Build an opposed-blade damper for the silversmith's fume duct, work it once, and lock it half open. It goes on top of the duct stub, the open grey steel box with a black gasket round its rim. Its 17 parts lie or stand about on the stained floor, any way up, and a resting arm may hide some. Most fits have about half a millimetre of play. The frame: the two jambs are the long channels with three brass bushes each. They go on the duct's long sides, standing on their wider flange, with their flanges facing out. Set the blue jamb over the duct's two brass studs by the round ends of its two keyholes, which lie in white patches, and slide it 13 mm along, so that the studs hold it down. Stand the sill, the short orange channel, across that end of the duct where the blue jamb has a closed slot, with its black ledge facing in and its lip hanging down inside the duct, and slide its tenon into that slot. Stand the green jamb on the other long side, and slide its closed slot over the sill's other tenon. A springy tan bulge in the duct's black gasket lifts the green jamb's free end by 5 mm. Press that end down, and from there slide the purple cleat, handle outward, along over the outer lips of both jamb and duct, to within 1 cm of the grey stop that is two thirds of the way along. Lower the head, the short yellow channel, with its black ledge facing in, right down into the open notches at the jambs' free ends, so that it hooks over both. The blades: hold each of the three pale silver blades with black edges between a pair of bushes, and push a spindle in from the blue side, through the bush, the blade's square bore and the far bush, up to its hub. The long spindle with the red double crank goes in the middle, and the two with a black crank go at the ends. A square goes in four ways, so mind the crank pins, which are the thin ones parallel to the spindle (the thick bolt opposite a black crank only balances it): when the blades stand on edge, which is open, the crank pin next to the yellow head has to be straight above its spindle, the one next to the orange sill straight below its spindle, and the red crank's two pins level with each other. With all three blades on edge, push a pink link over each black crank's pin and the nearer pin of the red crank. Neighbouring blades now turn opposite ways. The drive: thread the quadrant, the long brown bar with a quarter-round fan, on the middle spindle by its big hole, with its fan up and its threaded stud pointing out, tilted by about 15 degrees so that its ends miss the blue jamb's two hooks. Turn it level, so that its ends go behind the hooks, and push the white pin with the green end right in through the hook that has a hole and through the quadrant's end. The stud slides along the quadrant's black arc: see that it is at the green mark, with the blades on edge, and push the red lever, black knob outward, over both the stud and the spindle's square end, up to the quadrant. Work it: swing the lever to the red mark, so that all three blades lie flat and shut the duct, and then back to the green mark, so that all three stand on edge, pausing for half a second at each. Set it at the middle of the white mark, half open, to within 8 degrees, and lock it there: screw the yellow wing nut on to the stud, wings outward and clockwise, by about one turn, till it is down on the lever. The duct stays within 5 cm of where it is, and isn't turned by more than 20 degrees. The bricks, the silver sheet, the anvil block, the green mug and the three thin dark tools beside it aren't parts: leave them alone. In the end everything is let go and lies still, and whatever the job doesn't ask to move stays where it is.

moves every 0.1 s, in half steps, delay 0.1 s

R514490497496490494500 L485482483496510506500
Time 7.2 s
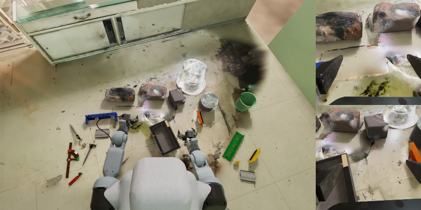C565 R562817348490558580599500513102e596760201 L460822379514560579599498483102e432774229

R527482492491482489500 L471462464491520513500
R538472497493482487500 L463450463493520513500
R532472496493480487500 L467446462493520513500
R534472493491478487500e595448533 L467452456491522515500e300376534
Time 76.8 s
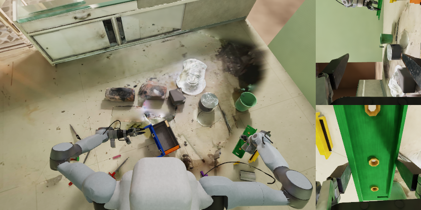C565 R677827324517596522421500561070e649694242 L491800337599501512499600501085e387726282

R494506496
R494506496
R496506496
R496506496
R498504496
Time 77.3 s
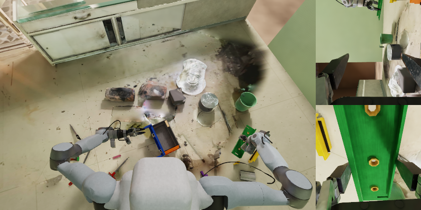C565 R676827324516596522421499561070e649694242 L491800337599501512499600501085e387726282

hold
hold
R483504507500498504490e500504502
R436520525505492514490e498516506
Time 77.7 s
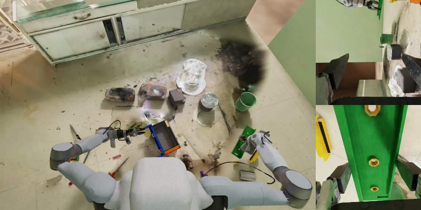C565 R675828324516596521421499561070e649696243 L491800337599501512499600501085e387726282

R365536549510486529490e497532514
R294542564516478545490e496546520
R237534573518472557490e492558525
R196514568519468565490e488568531
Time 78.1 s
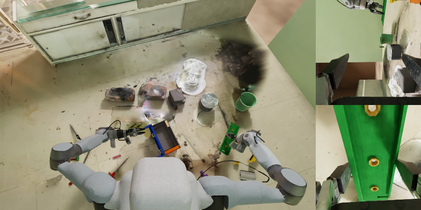C565 R639835335485594531417471548070e648703246 L491800337599501512499600501085e387726282

R165482556522466573490e483572533
R294476530514480545490e490542521
R293454516514480547490e486544521
R242416512517474565490e478558530
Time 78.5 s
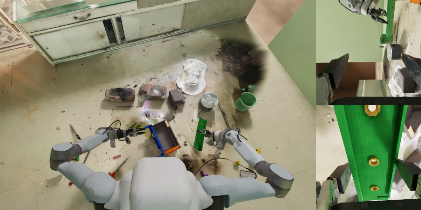C565 R590832343447577535428437529070e645715251 L491800337599501512499600501085e387726282

R282428507512478553490e482550525
R307410491512480549490e480544524
R298374484515478561490e476550526
R326394481510480549490e478544522
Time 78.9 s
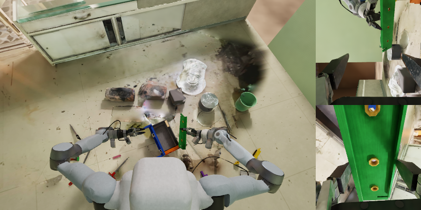C565 R543812343414543529459410511070e642723256 L491800337599501512499600501085e387726282

R359394473507482544490e479538520
R369374470510482549490e476538522
R348346458509478560490e470546526
R397384462505484544490e477532520
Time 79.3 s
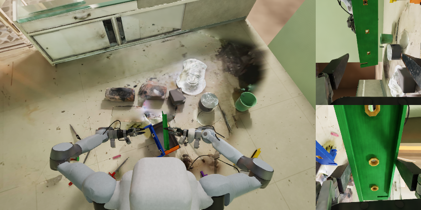C565 R515789336402511519490401502070e637732260 L491800337599501512499600501085e387726282

R446430478504492526490e487518511
R477466490501496512490e494508504
R492486499
R496490500
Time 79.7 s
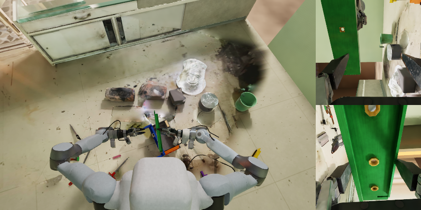C565 R509781333401501515499400501070e635735262 L491800337599501512499600501085e387726282

R496488502
R496488500
R496488500
R496490500
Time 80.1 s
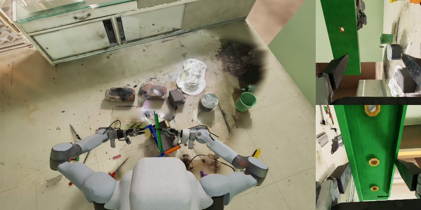C565 R508781333401500515500400501070e634735262 L491800337599501512499600501085e387726282

R498492502
R498496500
R500498500
hold
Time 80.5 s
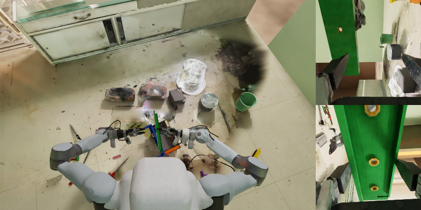C565 R508780333401500515501400501070e634736262 L491800337599501512499600501085e387726282

R500518500
R500538500
R502552500
R504552498e489506519
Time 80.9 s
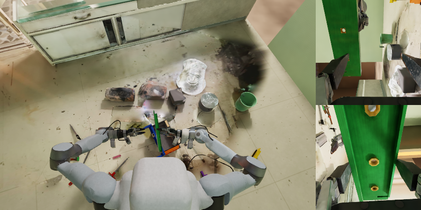C565 R508785333401499515501400501070e633737263 L491800337599501512499600501085e387726282

R502544500e492500523
R502540500
R502536498
R502534498
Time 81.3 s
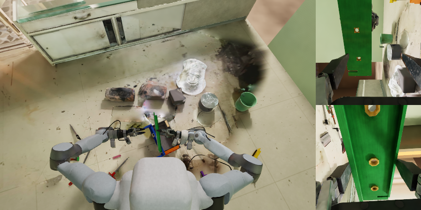C565 R508791333401499515501400501070e631739266 L491800337599501512499600501085e387726282

R502522498
R502520496e497494516
R502520496e498492520
R502520496
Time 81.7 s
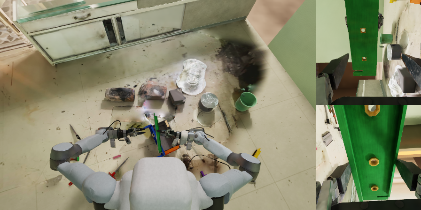C565 R508795333401499515501400501070e630739268 L491800337599501512499600501085e387726282

R500518498
R500518500
R502520498
R502522496
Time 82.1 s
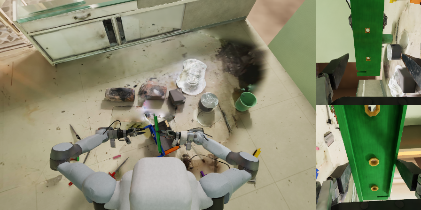C565 R508797334401499515501400501070e629740270 L491800337599501512499600501085e387726282

R502516496e499494512
R502510496e501492512
R502506498
R504506498
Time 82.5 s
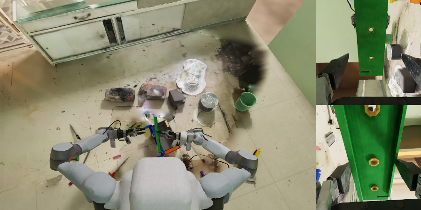C565 R508798333401499515501400501070e628739271 L491800337599501512499600501085e387726282

R504506498
R502504498
hold
hold
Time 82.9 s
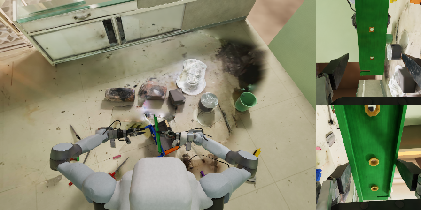C565 R508799333401499515501400501070e628739271 L491800337599501512499600501085e387727282

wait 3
L526500504
L555500508
L567496505498500498500
L556496504
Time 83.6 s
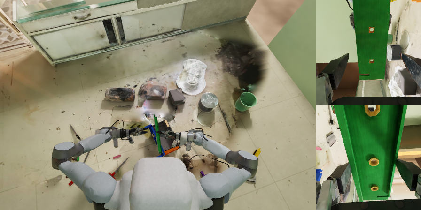C565 R508799333401499515501400501070e628739271 L499800338599501512499600500085e389728284

L540498503
L534498503
L526500504
L524500502
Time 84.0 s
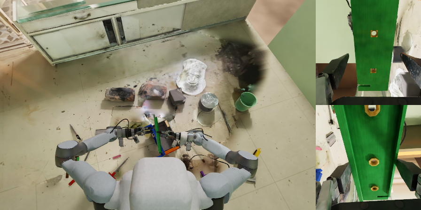C565 R508799333401499515501400501070e628739271 L506800339599501512499600500085e391730286

L518500501
L516500501
L514500501
L516500503
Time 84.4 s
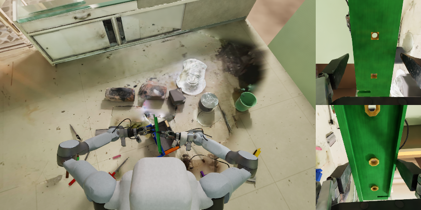C565 R508799333401499515501400501070e628739271 L509800339599501512499600500085e393731287

L516500503
L512500501
L504500500
hold
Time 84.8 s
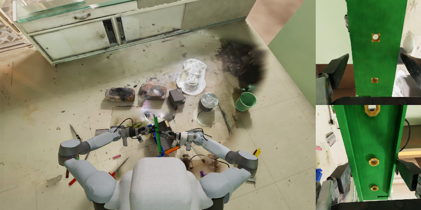C565 R508799333401499515501400501070e628739271 L511800339599501512499600500085e393732287

hold
hold
L500500500500500500460
L500500500500500500460
L500500500500500500460
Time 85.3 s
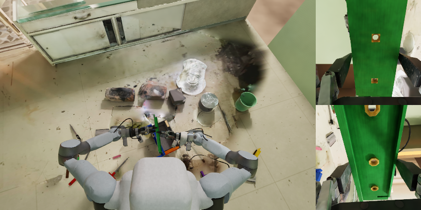C565 R508799333401499515501400501070e628739271 L511800339599501512499600500070e393732287

L500500500500500500460
L500500500500500500460
L500500500500500500460
hold
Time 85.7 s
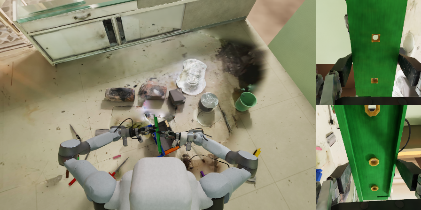C565 R508799333401499515501400501070e628739271 L511800339599501512499600500070e393732287

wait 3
R500500500500500500516
R500500500500500500516
R500500500500500500513
R502506500 L500496502
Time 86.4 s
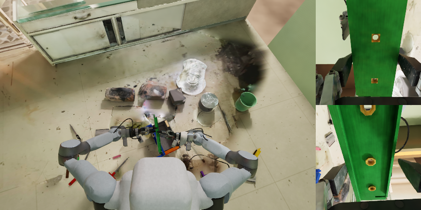C565 R508799333401499515501400501085e629739271 L511801339599502512498600500070e393732287

R510506497 L500496502
R520504496 L500496502
R536504493 L500496502
R544506493e516476501
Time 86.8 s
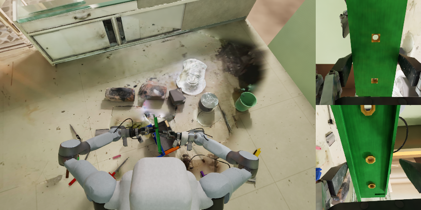C565 R511798333401499515502400501085e630738271 L511800339599501512499600500070e393732287

R542508493e514476503
R532506494
R526504494
R522504494
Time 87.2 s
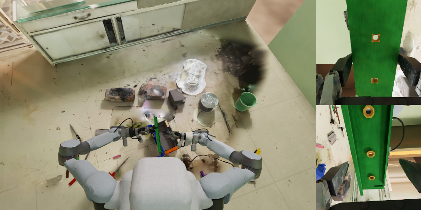C565 R518798332401499515501400501085e632735270 L511800339599501512499600500070e393732287

R518506495
R516506495
R516506495e507486508
R518506495e507484508
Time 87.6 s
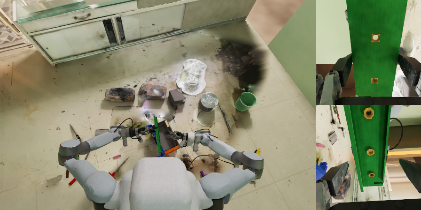C565 R521798332401499515502400501085e633733270 L511800339599501512499600500070e393732287

R516504495
R508504497
R502504498
R500504496
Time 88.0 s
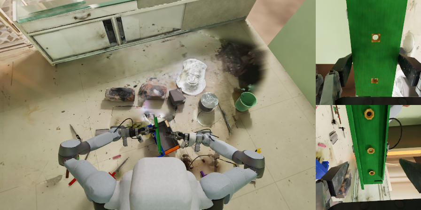C565 R523799331401499515501400501085e633732271 L511800339599501512499600500070e393732287

R500504496
R500504496
hold
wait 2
R516494503488510501460 L499492518510490505490
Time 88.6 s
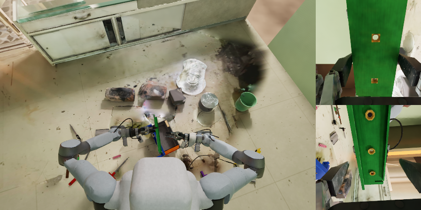C565 R523799331401499515501400501085e634731269 L511800339599501512499600500070e393731287

R533486507474518504460 L497484538521480510490
R542482505468522504460 L496474546523476512490
R539478507468522506475 L497474544523476512490
R538476503468522506487 L499474540521480510490
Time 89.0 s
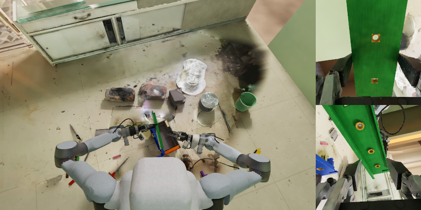C565 R531796333405501530506402521036e639726264 L511797349596507528489598515070e390729284

R539478505470522504495 L499478536519482511490
R536476503470520504500e524450476 L498482532517482511490
R532476504468520506500e522450478 L498482528517484509490
R528478502468520506500 L498484524515486507490
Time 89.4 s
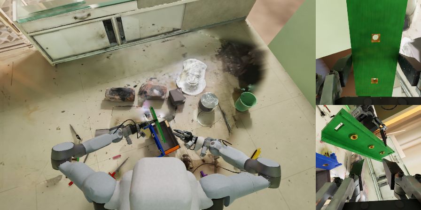C565 R539793335411506545514410541031e643717258 L510793356591509541479594526070e388727283

R524478502468522506500 L496490522513488507490
R518478503468522506500 L495492518511490507490
R514478501468520506500 L497492518508490505490
R508476503470520504500 L497492516508490505490
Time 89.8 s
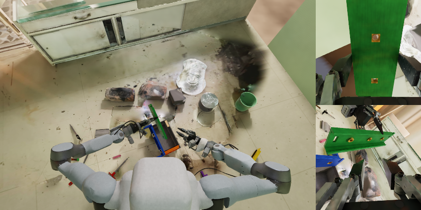C565 R545789337419515557526423558031e647708253 L510791361587509549473591531070e387727282

R504476504470520504500 L497494514508492505490
R494474502468520506500 L497494510506492504490
R490474503468522506500 L497496512506492504490
R484472503470520506500 L498498506504496504490
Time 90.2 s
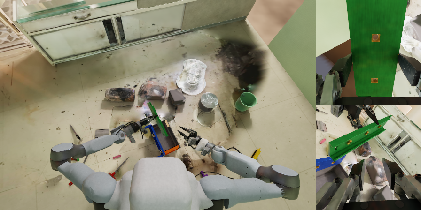C565 R546787339429527565539439569031e648701249 L510790364584508554469588535070e387727282

R480470506470520506500
R477470508470522506500
R470470506473520508500
R466470505473520508500
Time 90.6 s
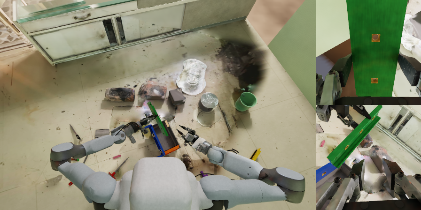C565 R543783340438539568553457573031e649698247 L510790364584509554468588535070e387727282

R466470507470520506500
R456466507470520506500
R453466510473520508500
R448466508475518508500
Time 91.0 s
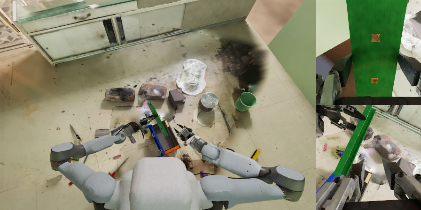C565 R538780341448553567567476570031e648701250 L510790364584509554468588535070e387727282

R448468508474518506500
R451468510476516506500
R455470510478516506500
R465476511482514503500
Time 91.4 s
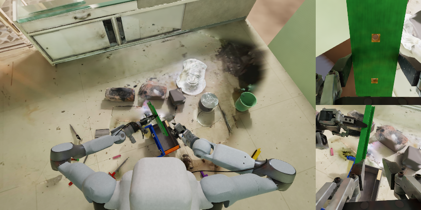C565 R530777342456565562577492563031e645708260 L509790364584509554468588535070e387727282

R465476509486510503500
R481484508492506503500
R483484507494506502500
R484490505490508503500e487498537
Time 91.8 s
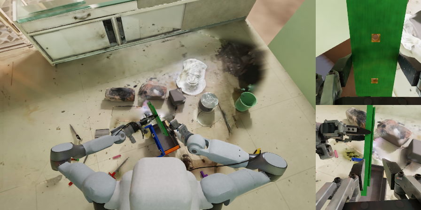C565 R525774343459570558581499559031e642712268 L509790364584509554468588535070e387727282

R482486505494506502500e489490537
R490492507496504500500
R486494503492504503500
R488494503494504502500
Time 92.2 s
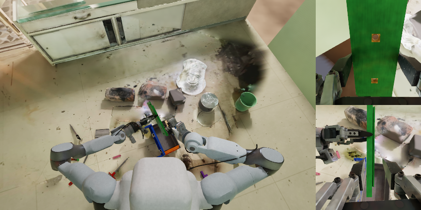C565 R522773343459572556583504556031e640712274 L509790364584509554468588535070e387727282

R488490507496506500500
R488492505492506501500e487488535
R488490507e492482527
R498494506
